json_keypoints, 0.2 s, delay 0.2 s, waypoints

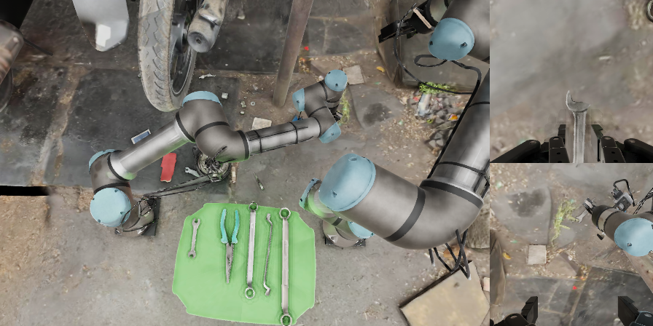R 510 -452 458, 43 13 -90, -27 96 1, 88. L 486 -373 9, 8 -16 -98, 47 88 -10, 31. Camera -150 -22 1049, 36 1 -93, 4 -100 1
{"right": {"points": [459.1, -467.1, 565.8, 524.6, -503.3, 457.6, 495.7, -399.7, 459.0]}, "left": {"points": [477.2, -354.1, 127.1, 498.5, -350.2, 6.3, 474.3, -395.3, 11.5]}}

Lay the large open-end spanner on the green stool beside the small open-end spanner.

{"right": {"points": [459.9, -466.7, 565.9, 525.4, -503.0, 457.8, 496.5, -399.4, 459.0]}, "left": {"points": [479.4, -354.1, 117.1, 500.4, -350.3, -3.7, 476.4, -395.0, 1.5]}}
